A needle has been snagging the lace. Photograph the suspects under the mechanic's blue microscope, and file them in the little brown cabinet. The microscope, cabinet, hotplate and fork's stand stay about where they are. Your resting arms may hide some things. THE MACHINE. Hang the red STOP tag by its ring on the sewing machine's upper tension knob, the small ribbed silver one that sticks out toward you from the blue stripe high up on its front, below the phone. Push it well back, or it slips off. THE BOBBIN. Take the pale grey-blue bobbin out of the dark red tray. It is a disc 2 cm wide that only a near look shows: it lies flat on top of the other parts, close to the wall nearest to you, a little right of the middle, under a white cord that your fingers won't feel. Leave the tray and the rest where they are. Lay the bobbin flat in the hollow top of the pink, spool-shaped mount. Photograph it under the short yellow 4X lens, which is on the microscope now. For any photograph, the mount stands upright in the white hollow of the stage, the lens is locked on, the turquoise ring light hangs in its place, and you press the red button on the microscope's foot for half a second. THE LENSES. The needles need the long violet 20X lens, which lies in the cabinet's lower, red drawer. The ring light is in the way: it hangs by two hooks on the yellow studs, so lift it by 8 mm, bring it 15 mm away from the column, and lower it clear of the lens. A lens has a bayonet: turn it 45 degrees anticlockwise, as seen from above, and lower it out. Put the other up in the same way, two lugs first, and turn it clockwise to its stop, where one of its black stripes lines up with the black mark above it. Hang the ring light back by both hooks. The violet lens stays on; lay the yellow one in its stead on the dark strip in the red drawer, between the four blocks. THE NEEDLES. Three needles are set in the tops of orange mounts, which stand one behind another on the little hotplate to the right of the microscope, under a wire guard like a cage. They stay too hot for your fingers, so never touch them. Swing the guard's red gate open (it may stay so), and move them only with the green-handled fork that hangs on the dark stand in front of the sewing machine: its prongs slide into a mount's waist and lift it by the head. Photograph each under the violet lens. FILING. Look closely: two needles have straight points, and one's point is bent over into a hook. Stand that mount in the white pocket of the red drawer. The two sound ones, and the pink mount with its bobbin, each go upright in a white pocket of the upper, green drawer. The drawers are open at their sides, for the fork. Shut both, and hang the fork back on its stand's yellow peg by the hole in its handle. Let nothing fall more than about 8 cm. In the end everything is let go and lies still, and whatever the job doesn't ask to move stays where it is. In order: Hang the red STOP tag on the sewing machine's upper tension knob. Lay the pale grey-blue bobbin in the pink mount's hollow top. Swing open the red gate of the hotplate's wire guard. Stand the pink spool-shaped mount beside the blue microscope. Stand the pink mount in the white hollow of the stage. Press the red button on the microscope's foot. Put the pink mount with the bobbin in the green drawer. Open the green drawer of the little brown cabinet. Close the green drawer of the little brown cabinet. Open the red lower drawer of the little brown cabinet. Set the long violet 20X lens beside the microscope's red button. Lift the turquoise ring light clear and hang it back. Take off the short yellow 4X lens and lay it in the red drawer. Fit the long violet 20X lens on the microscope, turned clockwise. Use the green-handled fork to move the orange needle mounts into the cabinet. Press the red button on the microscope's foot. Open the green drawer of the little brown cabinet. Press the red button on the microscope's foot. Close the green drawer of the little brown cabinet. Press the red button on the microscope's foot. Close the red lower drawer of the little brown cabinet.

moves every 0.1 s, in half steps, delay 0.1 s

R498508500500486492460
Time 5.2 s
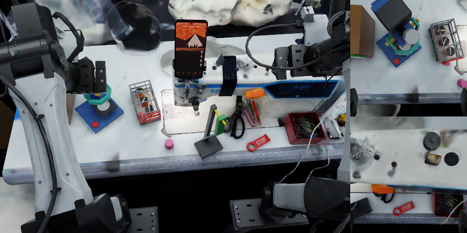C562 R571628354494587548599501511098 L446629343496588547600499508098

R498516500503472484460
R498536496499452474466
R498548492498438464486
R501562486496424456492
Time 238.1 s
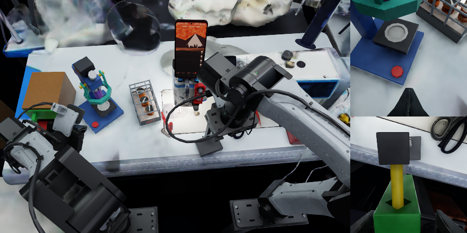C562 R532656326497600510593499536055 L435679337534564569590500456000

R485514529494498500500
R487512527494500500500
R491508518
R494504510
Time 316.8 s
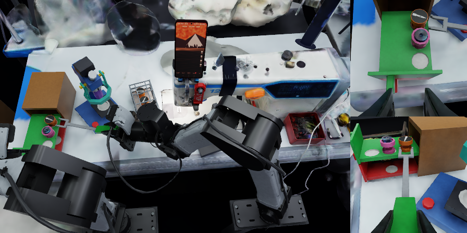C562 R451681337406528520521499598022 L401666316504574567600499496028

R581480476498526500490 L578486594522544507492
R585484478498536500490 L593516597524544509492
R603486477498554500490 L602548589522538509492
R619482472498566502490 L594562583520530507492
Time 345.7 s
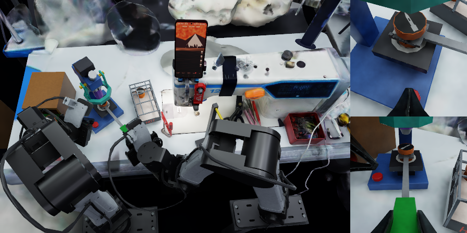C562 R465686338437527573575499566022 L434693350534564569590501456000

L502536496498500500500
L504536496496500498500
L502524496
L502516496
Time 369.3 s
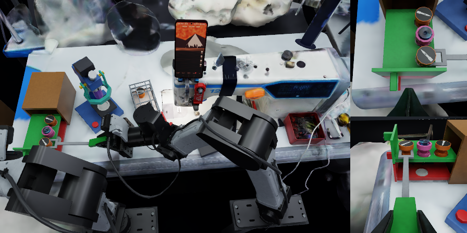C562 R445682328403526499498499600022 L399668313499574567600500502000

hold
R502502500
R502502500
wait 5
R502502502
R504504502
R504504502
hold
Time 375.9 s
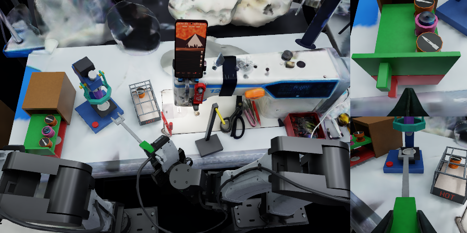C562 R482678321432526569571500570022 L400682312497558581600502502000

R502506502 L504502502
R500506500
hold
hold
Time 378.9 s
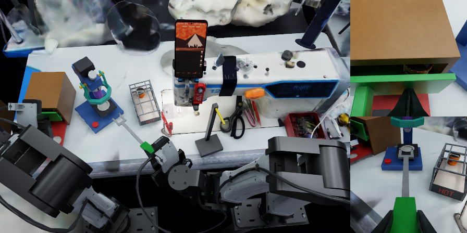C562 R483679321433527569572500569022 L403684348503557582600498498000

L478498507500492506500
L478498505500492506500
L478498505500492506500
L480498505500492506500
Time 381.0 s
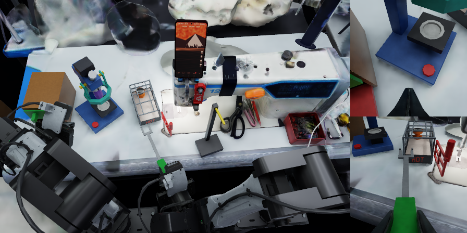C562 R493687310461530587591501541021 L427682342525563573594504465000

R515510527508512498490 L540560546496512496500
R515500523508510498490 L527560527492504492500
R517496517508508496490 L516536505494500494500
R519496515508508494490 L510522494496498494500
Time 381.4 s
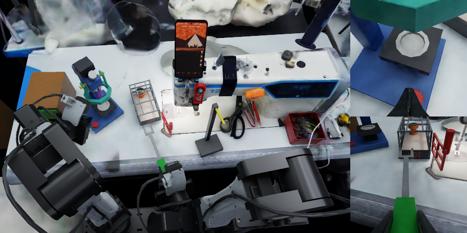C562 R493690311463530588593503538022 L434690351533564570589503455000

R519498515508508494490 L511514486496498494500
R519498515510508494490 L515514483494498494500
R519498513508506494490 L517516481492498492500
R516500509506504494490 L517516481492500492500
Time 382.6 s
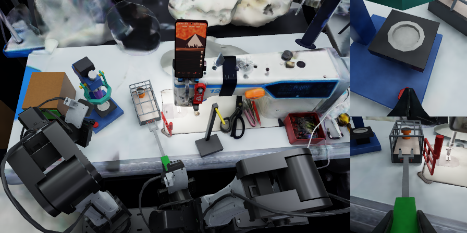C562 R495690313467526591594499535022 L435692350534564569590499456000

L500496502
L498496502
L498496502
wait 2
R486496507498498506490
R471492515498494510490
R471494527498494508490
R473498529498492504490
R470498531498492504490
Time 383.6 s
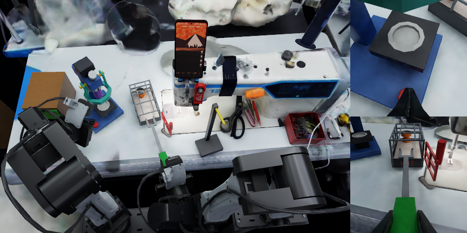C562 R493689317467525591594501534022 L435692350534564569590500456000

R469496529498492504490
R467496528498492504490
R467496528498492504490
R467498530498492504490
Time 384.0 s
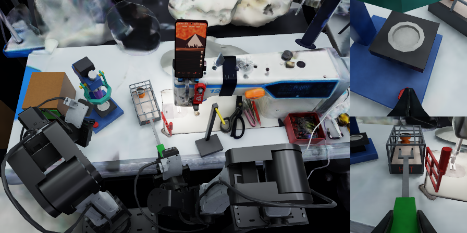C562 R492690323468526591594500533022 L435692350534564569590500456000

R465496530500492506490
R463494530500492506490
R461492530500490508490
R462492532498490508490
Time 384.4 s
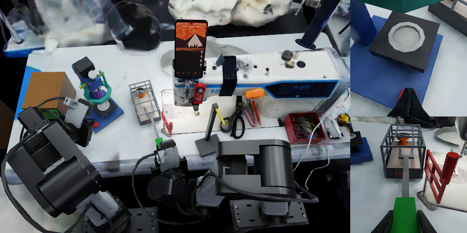C562 R490692330469526591594498533022 L435692350534564569590500456000

R464494532498492506490
R473496529498494504490
R479500527500496504490
R481500515500494504490
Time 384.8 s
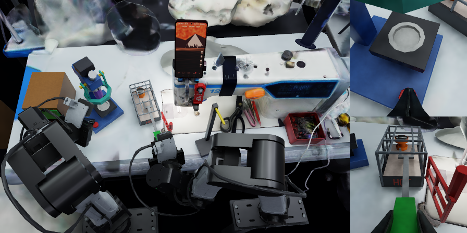C562 R489692335470527592595497532022 L435692350534564569590500456000

R482496505500494506490
R478490499500492508490
R478488497498492510490
R478488497498494508490
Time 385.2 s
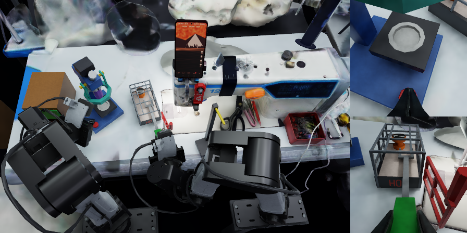C562 R489693337470527592595496532022 L435692350534564569590500456000

R480490497498494508490
R484490497500496508490
R490492498500496506490
R494494500
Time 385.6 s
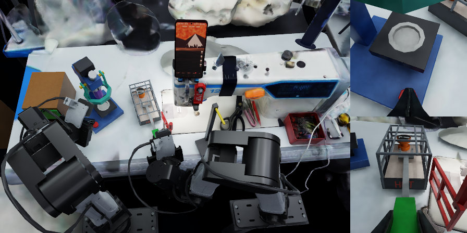C562 R487693336468527591594498534022 L435692350534564569590500456000

R496496500
R498496500
hold
hold
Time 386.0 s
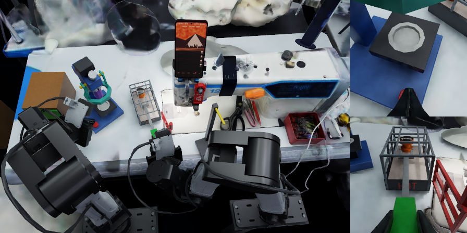C562 R486692336467527590594499535022 L435692350534564569590500456000

hold
R500498504
R500498508
R500498508
R500500506
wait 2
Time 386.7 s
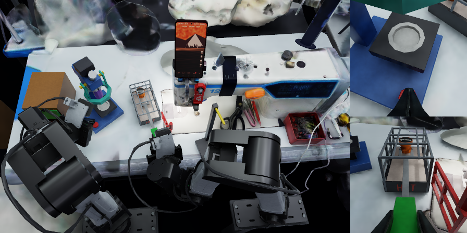C562 R486692337467526591594499535022 L435692350534564569590500456000

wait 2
R498502506
R496502508
R498502508
R498506502
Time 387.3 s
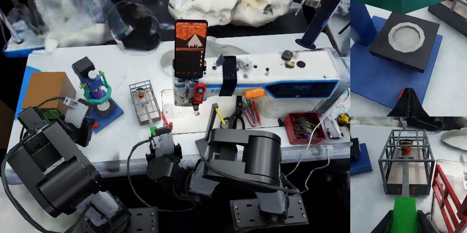C562 R486691338467526591594500534022 L435692350534564569590500456000

R500508500
R500508500
R500508500
R500508500
R502506500
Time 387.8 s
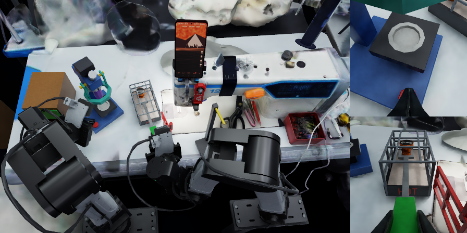C562 R485692338467526591594500535022 L435692350534564569590500456000

hold
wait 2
R500500502
R498500506
R498500506
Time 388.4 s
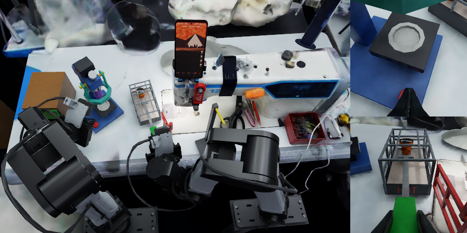C562 R486692338467526591594500535022 L435692350534564569590500456000

R498500504
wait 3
R498500504
R496500508
R498500506
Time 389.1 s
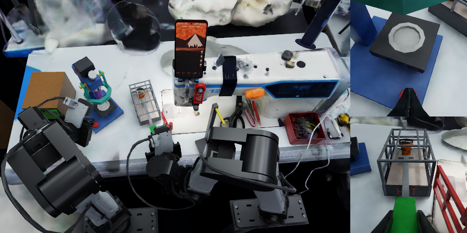C562 R485692339467527590594499535022 L435692350534564569590500456000

hold
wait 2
R498500504
R498500508
R498500506
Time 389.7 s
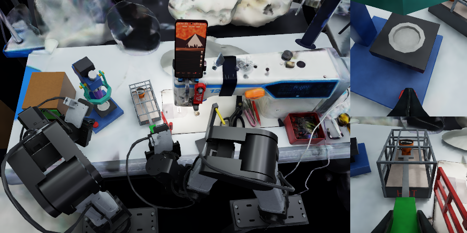C562 R485692340467527590594499535022 L435692350534564569590500456000

R498500504
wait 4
R498500504
R498500508
R498500506
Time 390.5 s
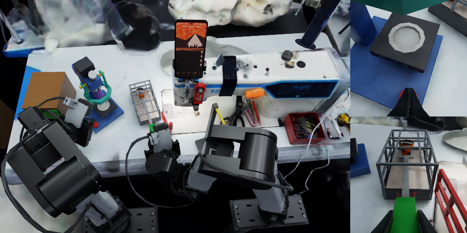C562 R484692341467527590594499535022 L435692350534564569590500456000

R500500504
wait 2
R498500504
R498500508
R498500508
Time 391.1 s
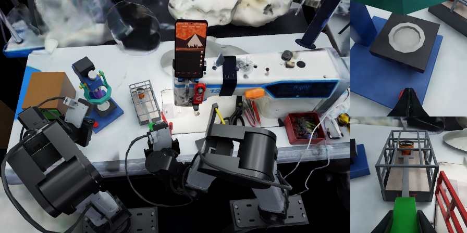C562 R484692342467527590594499535022 L435692350534564569590500456000

hold
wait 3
R498500502
R498500506
R498500506
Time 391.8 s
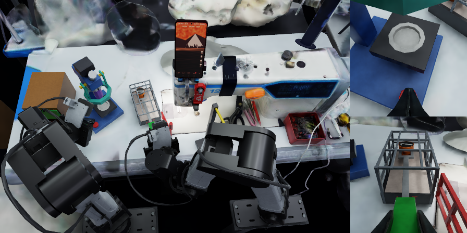C562 R484692343467527590594499535022 L435692350534564569590500456000

R500500504
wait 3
R498500504
R498500508
R498500506
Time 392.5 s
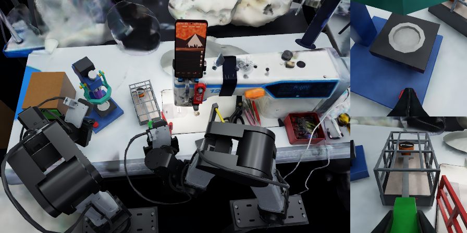C562 R484692344467527590594500535022 L435692350534564569590500456000

hold
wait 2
R498500504
R496500508
R498500506
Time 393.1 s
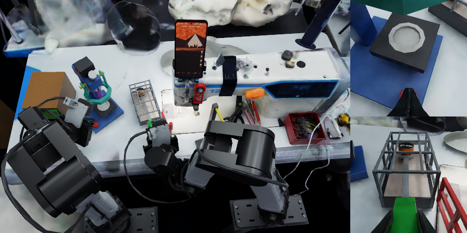C562 R483693345467527590594499535022 L435692350534564569590500456000

R498498504
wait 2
R502496500498500498490
R502492500498500496490
R502482500498500498490
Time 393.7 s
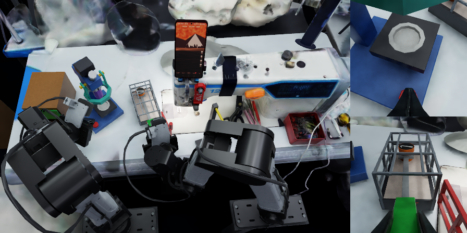C562 R483693345467527590594499535022 L435692350534564569590500456000

R500468502500500502490
R500470500
R500476500
R500486500
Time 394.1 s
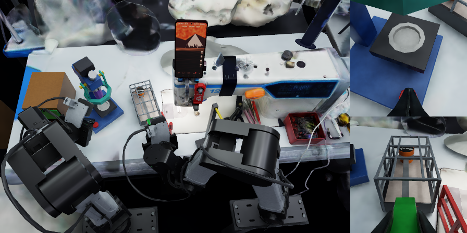C562 R483691345467527590594499535022 L435692350534564569590500456000

R500486500
R500486500
R500484500
R500486500
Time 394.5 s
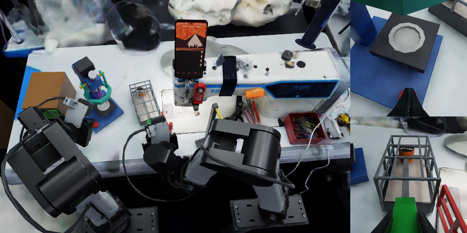C562 R483691345467528590594499535022 L435692350534564569590500456000

R500488500
R500496500
hold
hold
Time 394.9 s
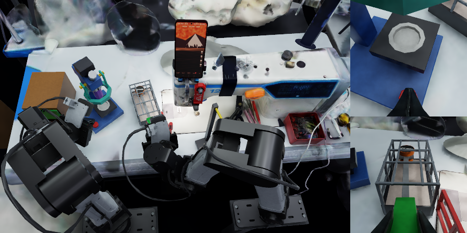C562 R483689345466527590594500535022 L435692350534564569590500456000

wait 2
R500500496
R500500492
R500500492
R502500494
R502500496
R502498496
R502500496
R502500496
R502502498
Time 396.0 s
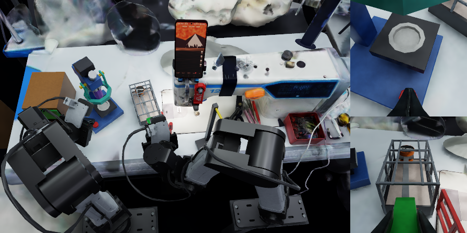C562 R483689345467527590594500535022 L435692350534564569590500456000

hold
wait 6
R502502496
R504502492
R502502494
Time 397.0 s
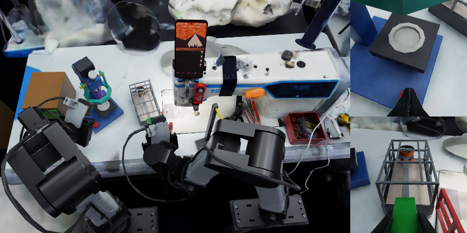C562 R483689345467527591594500534022 L435692350534564569590500456000

R500500496
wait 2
R504498492
R509498486500502500490
R513498479
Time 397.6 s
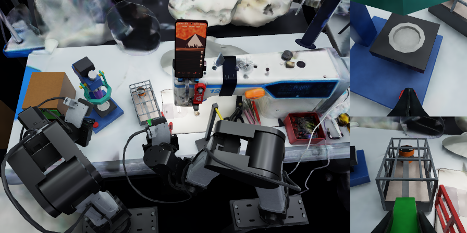C562 R484689343467527590594499535022 L435692350534564569590500456000

R513500477
R515502475
R515504475
R515502475
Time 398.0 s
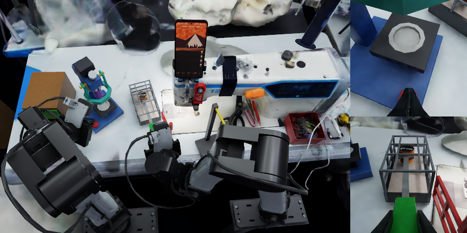C562 R485689339467527590594499535022 L435692350534564569590500456000

R515502477
R517502477
R517502477
R517504475
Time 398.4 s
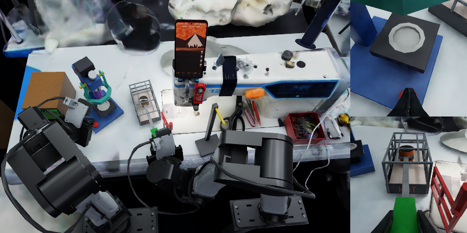C562 R487689335466527590594500535022 L435692350534564569590500456000

R515502475
R517504477
R519504477500504496490
R521506477500506496490
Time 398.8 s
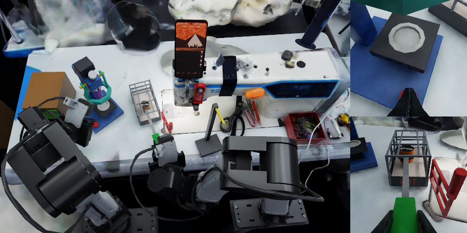C562 R488689330466527590594500535022 L435692350534564569590500456000

R521506477500506496490
R521508477500504496490
R523508477500504494490
R523506477500504494490
